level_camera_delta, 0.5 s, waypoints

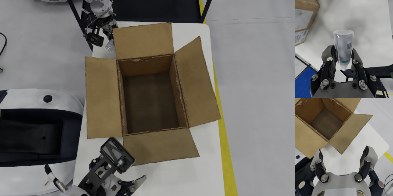R -51 521 5, 49 70 52, 73 0 -69, 107. L -148 733 534, 15 96 -24, -80 26 54, 41. Camera 813, 0 94 33, 100 0 0

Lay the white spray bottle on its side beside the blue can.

R500500500 L514534507501503503459
